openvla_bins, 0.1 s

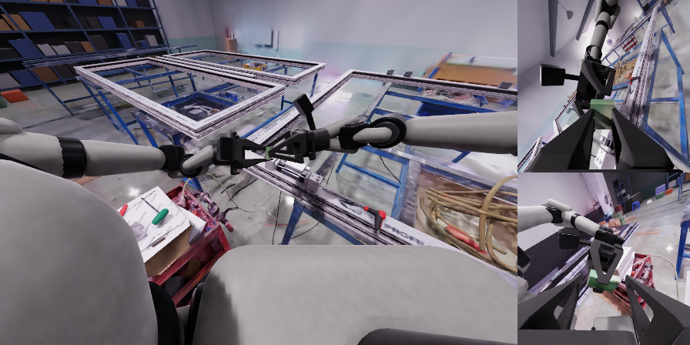R 33 -56 367, -98 21 3, -4 -33 94, 68. L 24 -46 365, 100 0 -1, 0 100 2, 22. Base. Camera 661, 0 -70 -72

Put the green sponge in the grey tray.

131 128 126 127 126 128 192 128 128 128 128 128 128 0 128 128 128
